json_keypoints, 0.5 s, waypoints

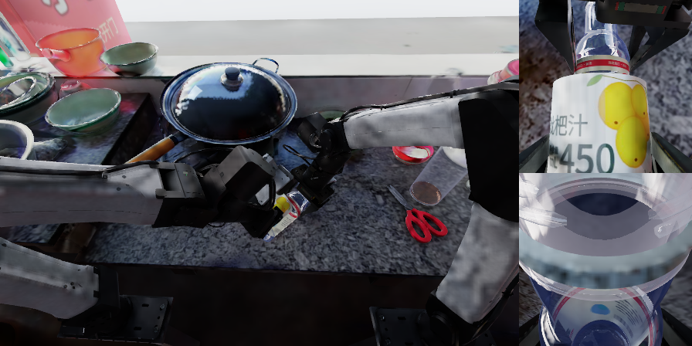R 264 -60 53, -13 42 -90, -69 -69 -22, 64. L 202 7 123, 46 -45 -76, -74 -68 -4, 60. Camera -79 0 566, 65 5 -75, 5 -100 -3
{"right": {"points": [279.9, -109.8, 160.7, 293.5, -30.7, 62.1, 235.3, -88.4, 43.6]}, "left": {"points": [147.1, 61.1, 214.5, 172.7, -20.2, 121.1, 231.7, 33.8, 124.5]}}

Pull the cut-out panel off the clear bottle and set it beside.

{"right": {"points": [280.9, -108.8, 156.6, 291.6, -32.7, 56.7, 238.2, -85.7, 40.3]}, "left": {"points": [154.9, 124.8, 214.0, 184.6, 43.7, 122.8, 238.9, 94.3, 125.8]}}
